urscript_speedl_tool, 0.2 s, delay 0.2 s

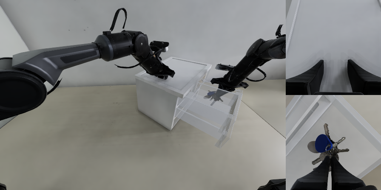R 369 327 420, -18 97 18, 98 19 -1, 2. L 76 218 431, 47 72 51, 73 0 -69, 39. Camera 462, -3 61 79, 100 4 0

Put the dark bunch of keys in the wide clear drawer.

speedl(in_tool([-0.004, 0.005, 0.035, 0.00, 0.00, -0.01]), a=5) # right
rq_move(255) # right
speedl(in_tool([0.000, 0.000, 0.000, 0.00, 0.00, 0.00]), a=5) # left
rq_move(158) # left
